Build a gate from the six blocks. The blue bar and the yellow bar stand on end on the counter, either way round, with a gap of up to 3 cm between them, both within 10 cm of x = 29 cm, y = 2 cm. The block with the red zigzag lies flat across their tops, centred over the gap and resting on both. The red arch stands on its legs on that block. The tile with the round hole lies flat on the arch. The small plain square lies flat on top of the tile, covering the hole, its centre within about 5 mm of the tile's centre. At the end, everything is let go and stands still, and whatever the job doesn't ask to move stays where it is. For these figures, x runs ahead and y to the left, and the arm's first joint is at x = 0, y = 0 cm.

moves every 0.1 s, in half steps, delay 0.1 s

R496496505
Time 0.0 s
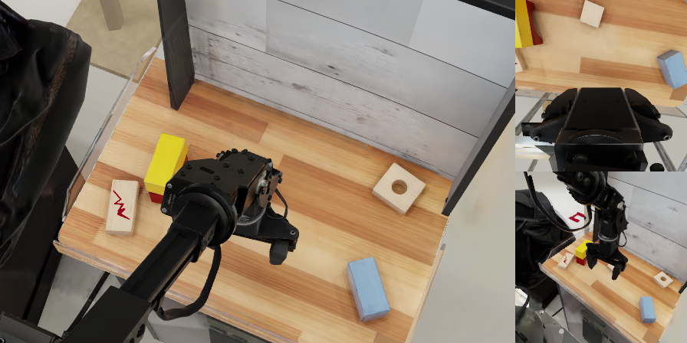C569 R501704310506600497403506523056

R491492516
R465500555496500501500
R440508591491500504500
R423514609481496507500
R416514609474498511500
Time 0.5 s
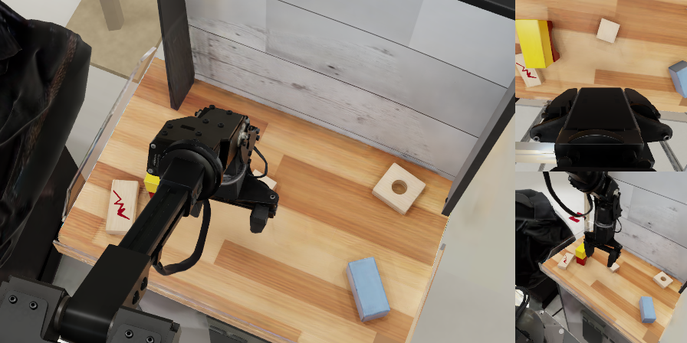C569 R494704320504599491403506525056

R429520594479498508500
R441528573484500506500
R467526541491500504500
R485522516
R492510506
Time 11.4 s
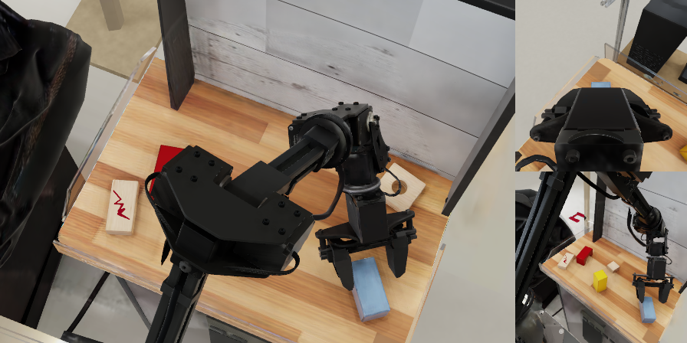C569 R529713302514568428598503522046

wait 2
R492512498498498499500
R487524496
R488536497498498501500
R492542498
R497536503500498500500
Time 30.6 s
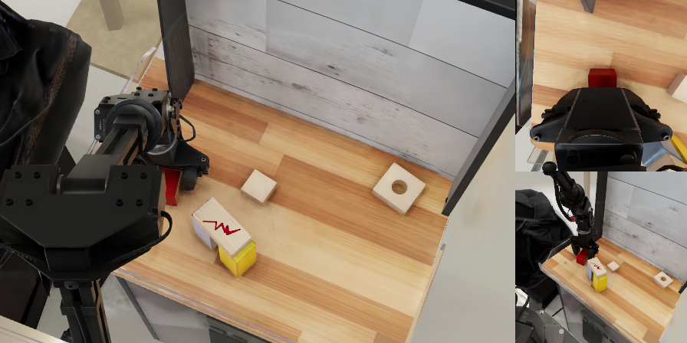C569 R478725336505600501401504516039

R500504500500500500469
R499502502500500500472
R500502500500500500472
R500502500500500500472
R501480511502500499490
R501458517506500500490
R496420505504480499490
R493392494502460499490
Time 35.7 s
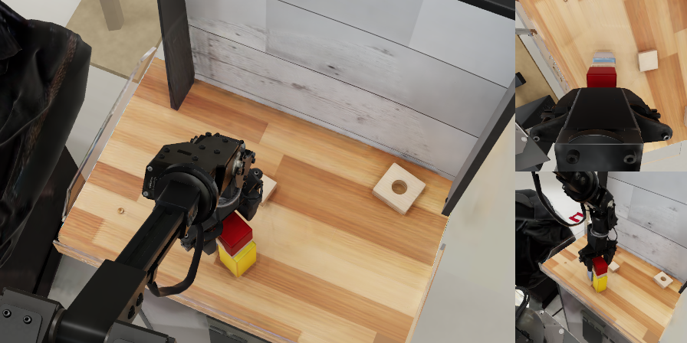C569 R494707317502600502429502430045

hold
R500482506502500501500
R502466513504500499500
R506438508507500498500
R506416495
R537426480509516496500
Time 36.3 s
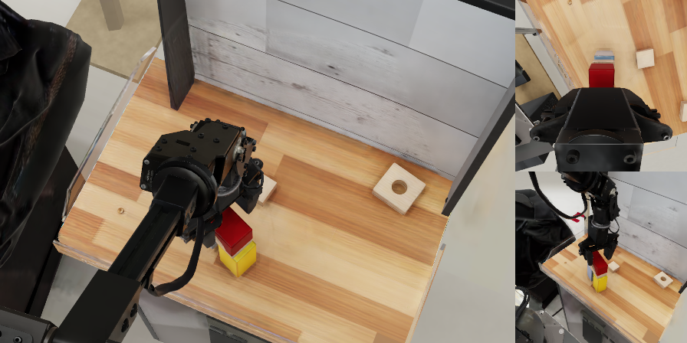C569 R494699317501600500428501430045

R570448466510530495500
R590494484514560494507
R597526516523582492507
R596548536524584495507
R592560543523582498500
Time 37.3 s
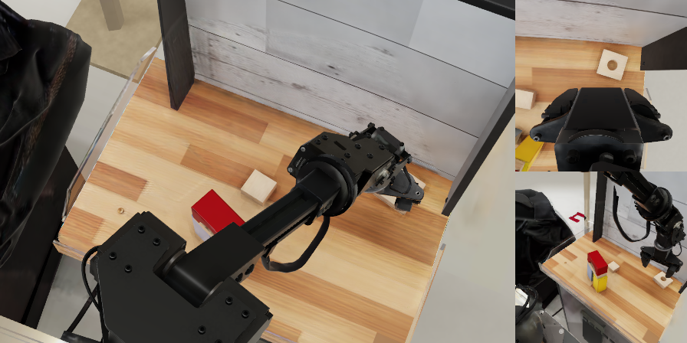C569 R536709328522595522410511542055

R540548526515534504500
R519530512507518504500
R507516506504506501500
R503506503
R503500503
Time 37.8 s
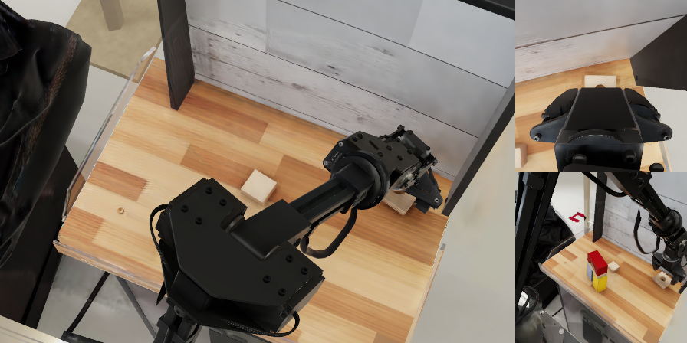C569 R543718333525593525421505561055

hold
hold
R503498503
R503498503
hold
hold
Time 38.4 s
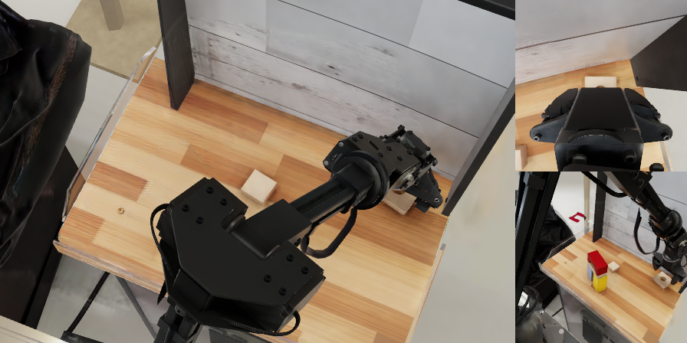C569 R543718333525593526421504561055

hold
R495512494498500501500
R491524489
R490534491
R493536494
R493532496
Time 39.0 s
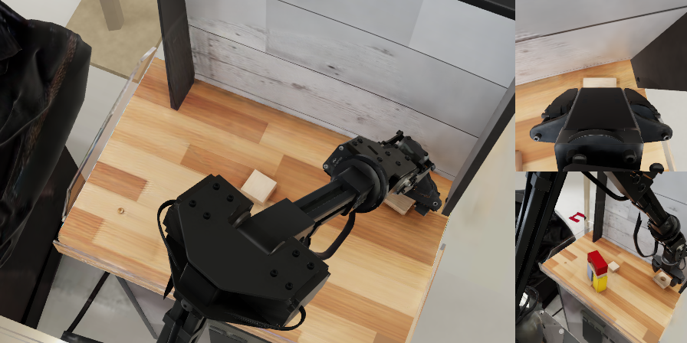C569 R544721333526593527422504562055

R493526496
R495516496499498502460
R495512496499498502460
R495508496498498501460
R495506494498498501460
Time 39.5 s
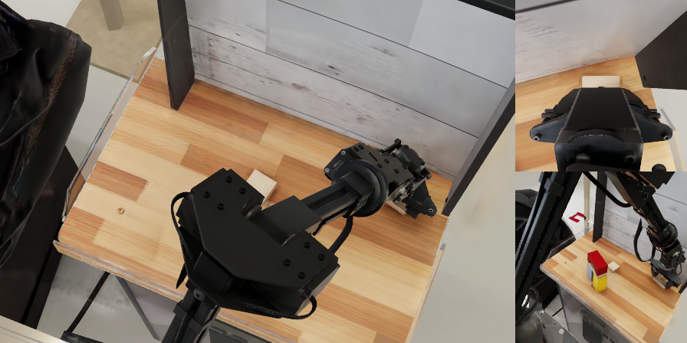C569 R543725333526593527422503562043

R495506494498498501460
R495506494
R495506496
R497506497
R497504497
R497504497
R499504498
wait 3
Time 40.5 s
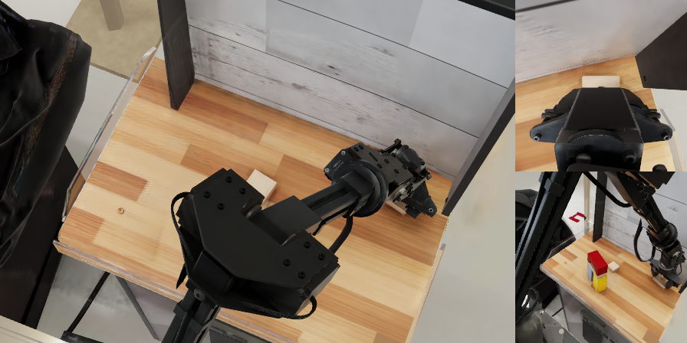C569 R543725333526593528421504562043

R505476504501500498490
R512450510501500496490
R490418499
R469394491506502495490
R446384478503486497490
R428390469498468499490
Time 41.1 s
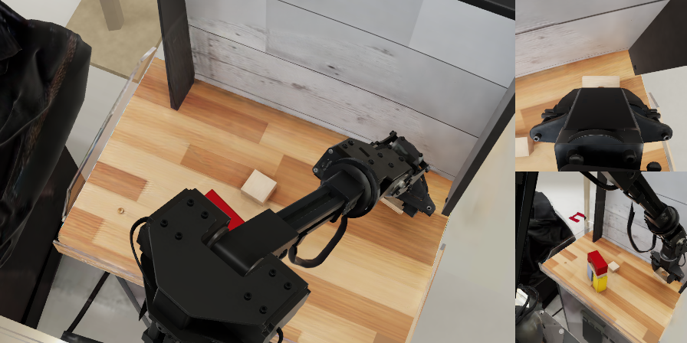C569 R539713329524594525421504562043

R417398463496442499490
R411404462496426501490
R409420463498414501490
R405436468501404502490
R404462478507402504490
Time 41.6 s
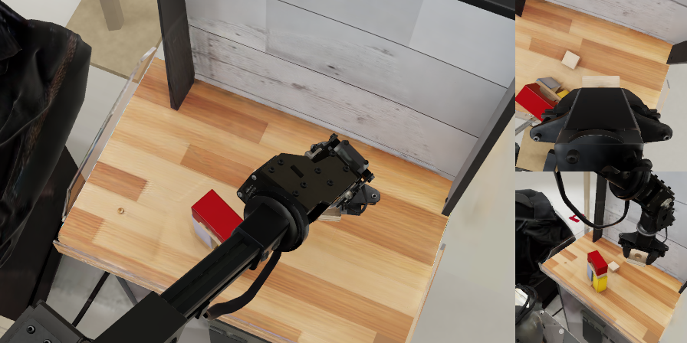C569 R516693319503596527400503500043

R408480488513402504490
R421508498513420504490
R437528509513438504490
R465526506508466502490
R490516505504492499490
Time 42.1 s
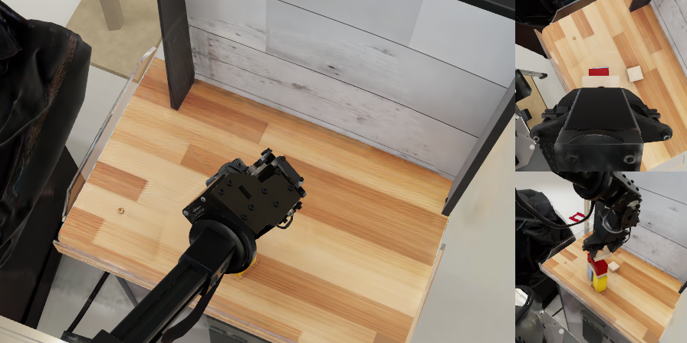C569 R494694318477593528425501434043

R500502506
R500496506
R500492506
R500492506
R502492507
R500494506
R501494504
R501494504
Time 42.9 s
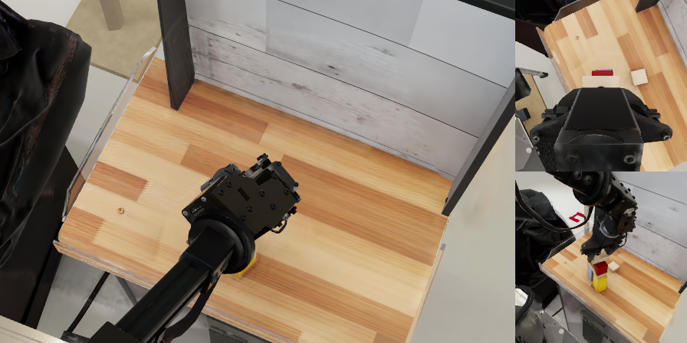C569 R493696318476593528427501432043

R501498502
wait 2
R502504501
R505510497500502500490
R504508499
R502510499
R501512498
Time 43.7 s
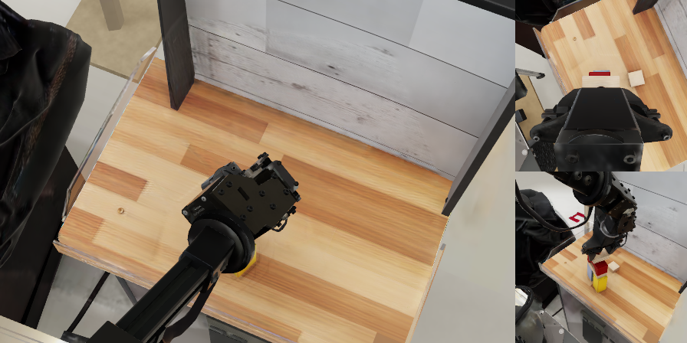C569 R494696319477593529427504432043

R501514496
R501512498
R499512496
R499512496497502503490
R500514494495502503490
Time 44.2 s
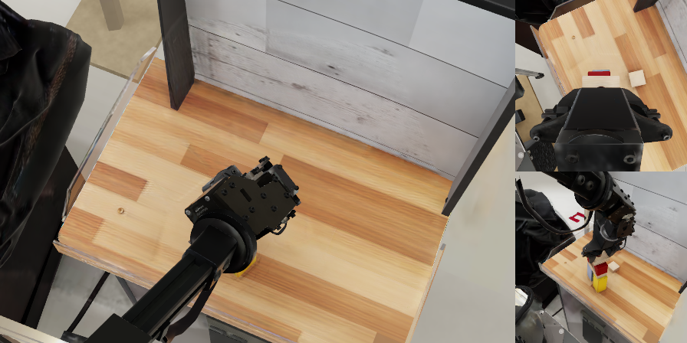C569 R494699319477593529427503432043

R499514496495500503490
R497514495493500504490
R500500500500500500490
hold
R501506498
R499506498
R502498501498500501507
R504492501
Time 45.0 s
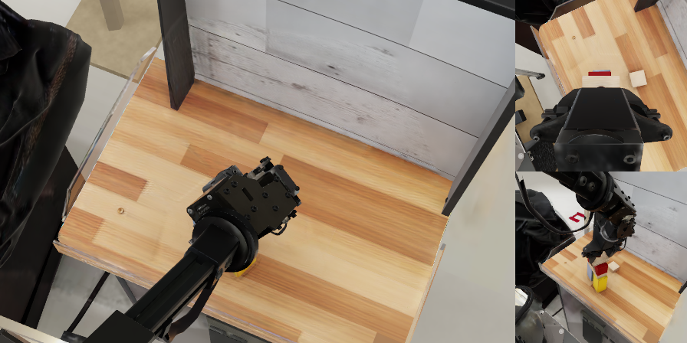C569 R494699319476593529427503432043

R502494501498502501514
R501498498498502501513
R501500498498500499509
hold
hold
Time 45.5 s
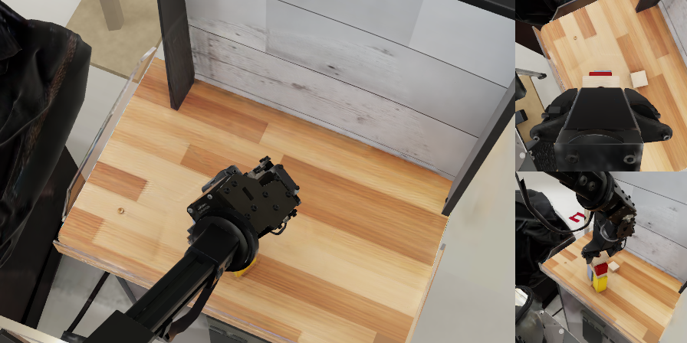C569 R493699319476593528427502432055

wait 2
R508484500501502498500
R515468498
R517450499496514499500
R521434500492526498500
R528446527482550499500
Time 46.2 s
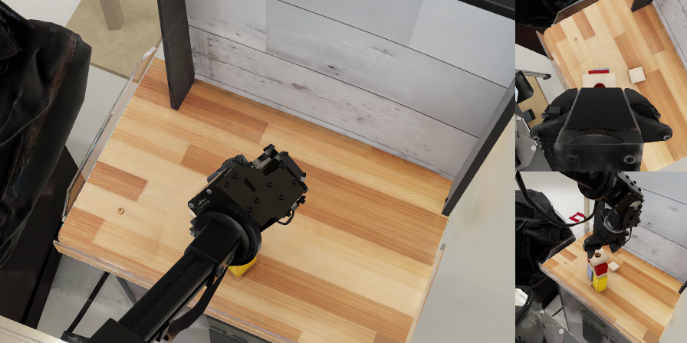C569 R496690319477594525421497439055

R535464552471574498500
R537502567470578495495
R531538572470576497495
R520574560474576495495
R511600549478574491500
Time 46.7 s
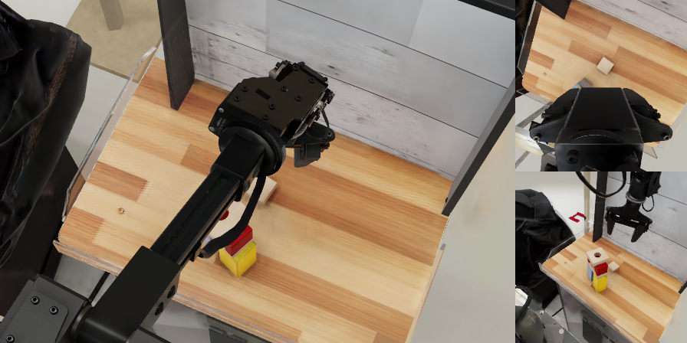C569 R506690330494599512400493506051

R491614522479562492500
R477616506484550491500
R474592495490532493500
R477574485492516498500
R487544488496506499500
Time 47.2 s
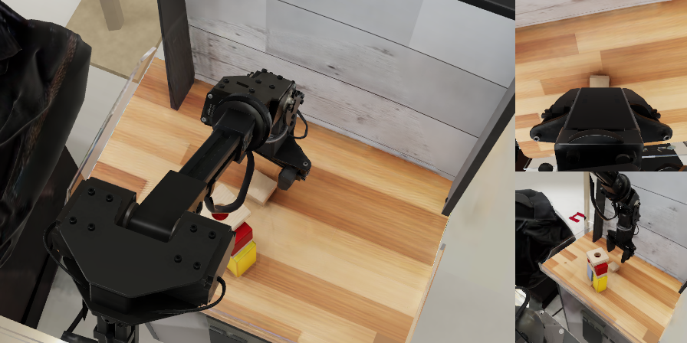C569 R505714334504600500415503553050

R496524493
R497512497
R497508497
R499504498
R497504497
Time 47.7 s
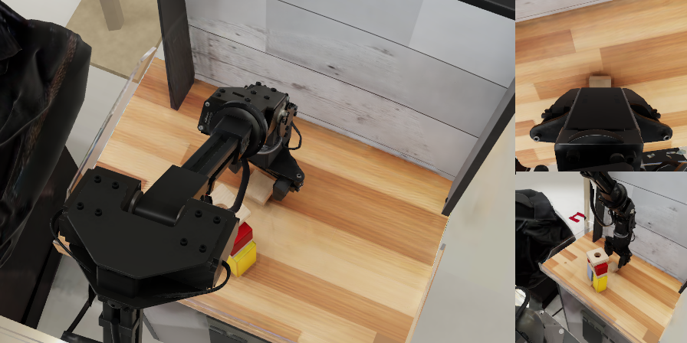C569 R504718333504600499416504555050

R497506497
R499504498
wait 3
R500508500
R499516502
R498526499499502502500
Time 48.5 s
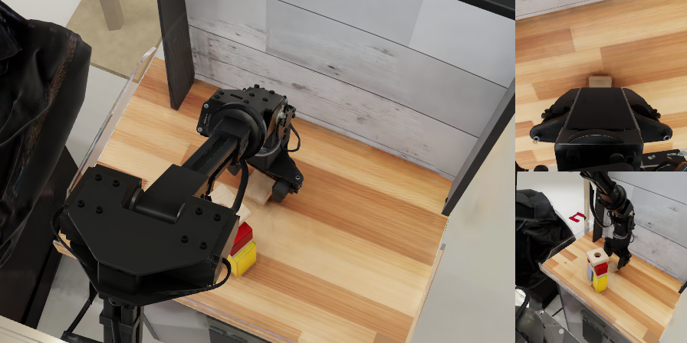C569 R504720333504600499416504554050

R494532500
R496530499
R498524499
R498514499501502502460
R498508499501502502460
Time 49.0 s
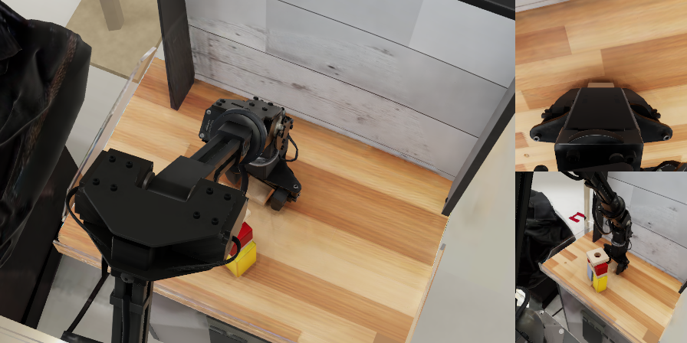C569 R504726333504600498416505554043

R498502499499502502465
R500500500500502500473
R500502500500500500473
R498502499499500502473
R500480506502502501490
R506458516504502499490
R513420512
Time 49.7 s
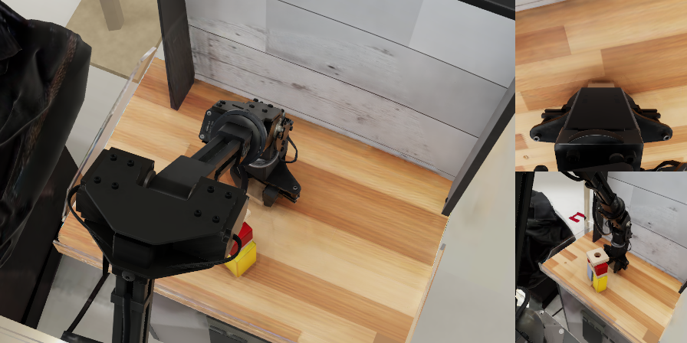C569 R504726332504600498416505554028

R522390509504498499490
R527372501507482498490
R526368491504468499490
R517368472504452499490
R507370460507438498490
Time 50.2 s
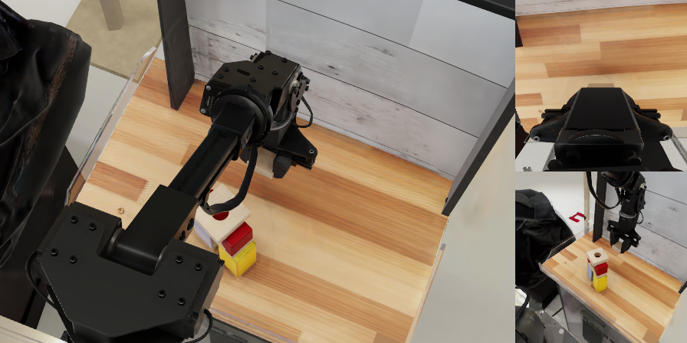C569 R506700331502600498408503539029

R489398445505420497490
R473426434504406499490
R457480442502402499490
R446526455502402499490
R452554480500420500490
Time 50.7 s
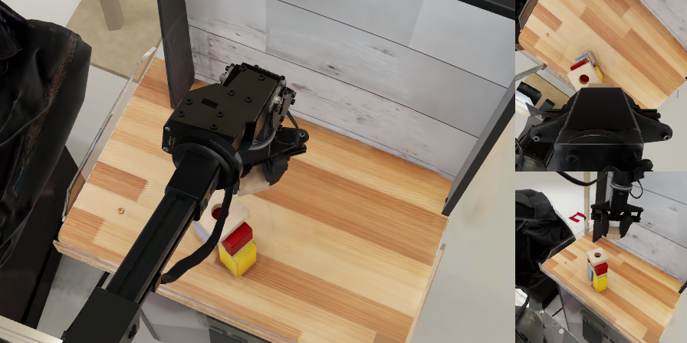C569 R500683320500600503408502461029

R461566499498442499490
R479546502500470500490
R492526498498490501490
R500510500
hold
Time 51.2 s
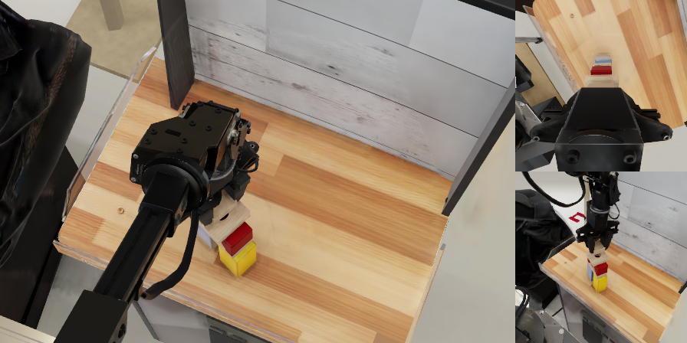C569 R493694319500600503426502433029

hold
hold
hold
R502504499
R504508499501496496490
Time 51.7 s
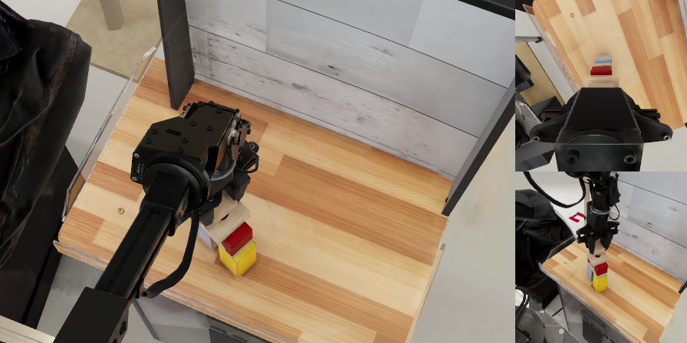C569 R493695319500600503427502432029

R506512495
R508514494
R507508496
R505506497
R504508499
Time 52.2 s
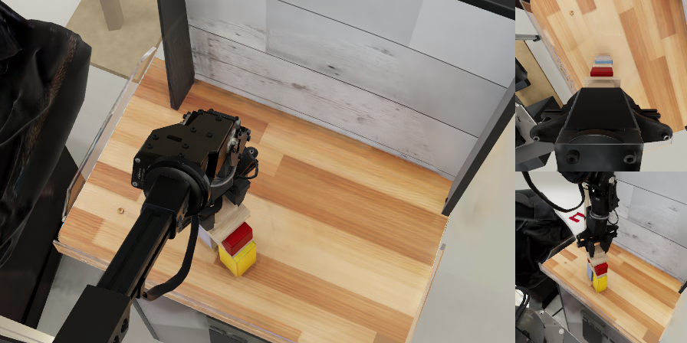C569 R493697319500600504428503431029

R503510497
R503510497498500499490
R502512494494500500490
R500500500500500500490
R500500500
R501504498
R501504498
R502496501498500499508
R501490502
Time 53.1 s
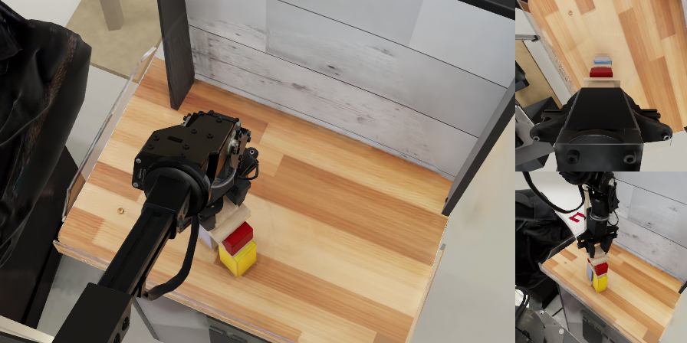C569 R493698319500600504428503430029

R502492501498500499518
R502496501498500499517
R500498500500500500510
hold
hold
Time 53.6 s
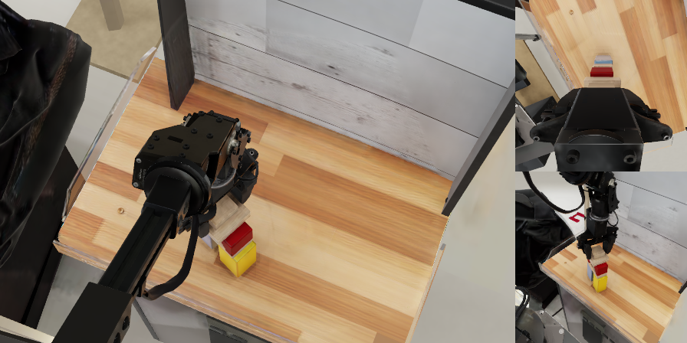C569 R493698319500600504428503430045

R501496502
R503478505
R504460509504500499500
R504448509507500498511
R501444504502500499511
R500444500502500499507
R499446496
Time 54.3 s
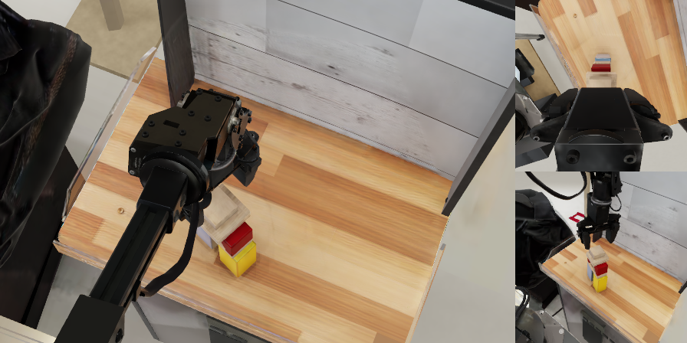C569 R493687319500600503428502430055

R496456493
R496466491
R499482496
R500492500
R500494500
